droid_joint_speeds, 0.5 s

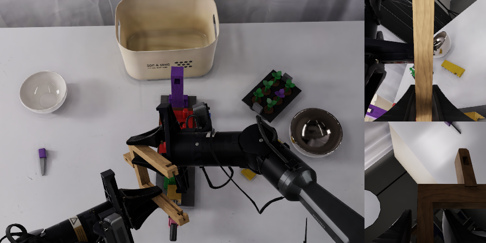R joints 23 96 -68 83 45 26, 304 64 256, 18 91 -37, -65 -18 -74, 31. L joints -30 76 -20 47 -51 22, 232 37 207, 46 -87 -19, -64 -17 -75, 14. Camera -3 -4 968, 45 -1 -89, -3 -100 0

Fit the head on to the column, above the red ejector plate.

[0.00, 0.01, -0.01, -0.02, 0.01, 0.01, 1.00, 0.00, 0.00, 0.00, 0.00, 0.00, 0.00, 1.00]
